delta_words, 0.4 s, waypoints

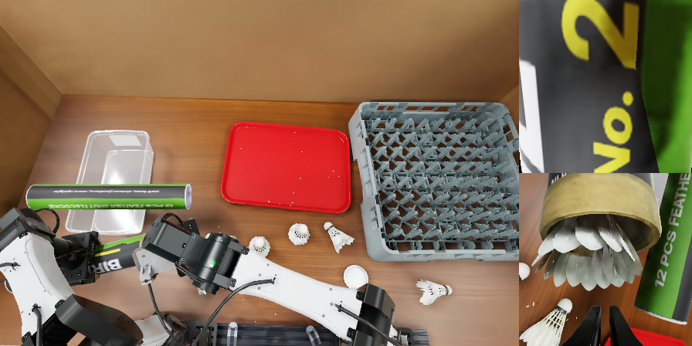R -180 679 135, -48 81 33, -28 -50 82, 8. L -392 757 97, 7 100 -1, -16 2 99, 68. Camera 891, 1 91 41, 100 -1 0

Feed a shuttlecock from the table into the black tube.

R left 48 down 21 near 8 tipright 1 open 1 L right 1 tipaway 0 close 41
